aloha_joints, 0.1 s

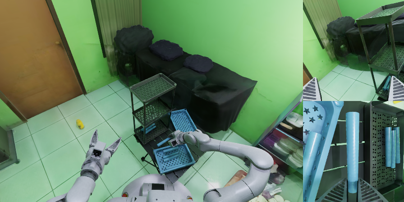R joints 79 -60 -135 -134 17 -27 34, 528 -76 96, 44 35 -83, 66 50 56, 15. L joints 137 50 -168 -142 -167 65 39, 290 291 486, 94 -1 -34, -11 -96 -27, 119. Camera -125 59 1187, 70 2 -72, 5 -100 2
[2.397, 0.874, -2.941, -2.478, -2.919, 1.129, 0.673, 0.99, 1.379, -1.056, -2.350, -2.347, 0.305, -0.466, 0.590, 0.13]

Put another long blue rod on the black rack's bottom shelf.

[2.397, 0.874, -2.941, -2.478, -2.919, 1.129, 0.673, 0.99, 1.349, -1.040, -2.346, -2.324, 0.282, -0.442, 0.546, 0.00]
